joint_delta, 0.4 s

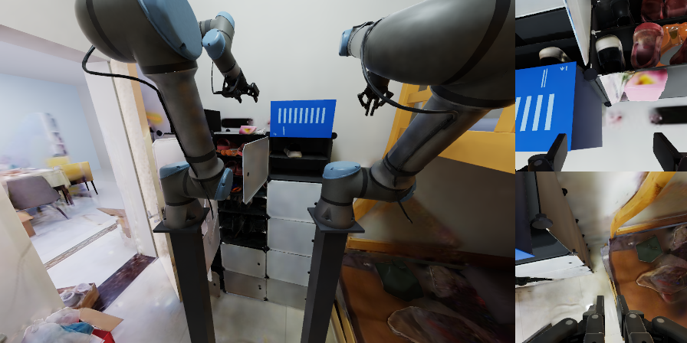R joints -106 -51 -107 -94 89 5, 224 -518 427, 31 -13 -94, -37 -93 0, 16. L joints -101 -67 -91 -234 -79 6, 324 50 487, 77 -34 -54, 40 92 0, 87. Camera -562 6 387, 95 0 -30, 0 -100 0

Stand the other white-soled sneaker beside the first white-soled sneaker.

R500500500500500500499 L535476427623553507501
